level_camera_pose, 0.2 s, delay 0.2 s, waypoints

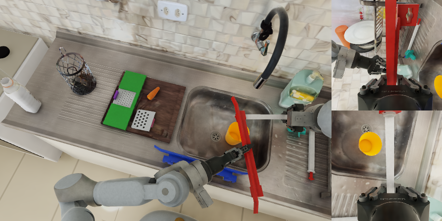R 435 750 313, 5 91 41, 3 -41 91, 18. L 274 698 185, 88 15 44, -14 99 -6, 22. Camera 1025, 0 91 41, 100 0 0
R609687328505591541503459591018 L569674296588515544486599494022

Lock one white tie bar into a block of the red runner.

R609688327506576565508435575000 L569674296588515544486599494000
